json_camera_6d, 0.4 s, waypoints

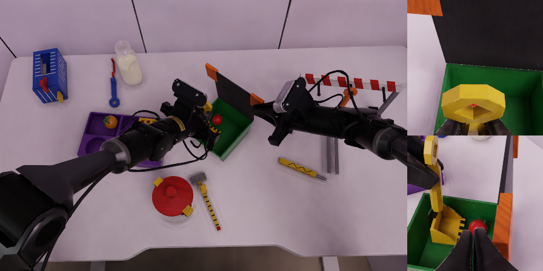R 122 -56 780, -75 -18 64, 50 -78 37, 0. L 2 -49 822, 47 -28 84, 81 51 -29, 14. Camera 850, -3 -44 -90
{"right": {"position": [0.122, -0.056, 0.780], "rotation": [-0.428, -0.600, -0.676, 0.502, -0.780, 0.374], "gripper": 0.000}, "left": {"position": [0.002, -0.049, 0.822], "rotation": [0.347, -0.815, -0.464, 0.811, 0.509, -0.288], "gripper": 0.014}}

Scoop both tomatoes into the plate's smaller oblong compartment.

{"right": {"position": [0.122, -0.056, 0.780], "rotation": [-0.428, -0.600, -0.676, 0.502, -0.780, 0.374], "gripper": 0.000}, "left": {"position": [0.004, -0.045, 0.827], "rotation": [0.354, -0.818, -0.453, 0.811, 0.510, -0.287], "gripper": 0.000}}
